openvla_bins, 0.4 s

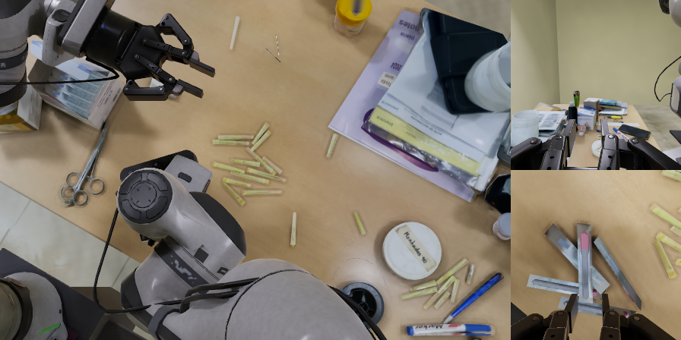R -126 103 1044, 3 20 98, 96 -28 3, 30. L -78 -127 817, 90 43 -8, -43 88 -18, 31. Camera 1095, 0 -20 -98

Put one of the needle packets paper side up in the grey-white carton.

128 130 136 128 127 127 88 128 128 128 128 128 128 92
